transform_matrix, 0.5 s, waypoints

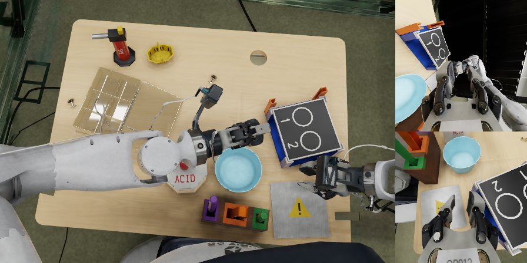R 318 -190 68, 6 82 -56, 99 -10 -3, 28. L 393 -72 201, 39 -90 -20, -10 -25 96, 31. Camera 125 50 1030, 29 2 -96, 8 -100 0
right matrix: 0.083 0.995 0.063 0.318 0.557 -0.098 0.825 -0.190 0.826 -0.033 -0.562 0.068; gripper: 0.028
left matrix: 0.914 -0.099 0.393 0.393 0.359 -0.254 -0.898 -0.072 0.188 0.962 -0.197 0.201; gripper: 0.031

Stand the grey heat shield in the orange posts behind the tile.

right matrix: 0.131 0.991 0.030 0.317 0.548 -0.097 0.831 -0.189 0.826 -0.092 -0.556 0.055
left matrix: 0.914 -0.098 0.394 0.393 0.360 -0.254 -0.898 -0.072 0.188 0.962 -0.197 0.201; gripper: 0.032
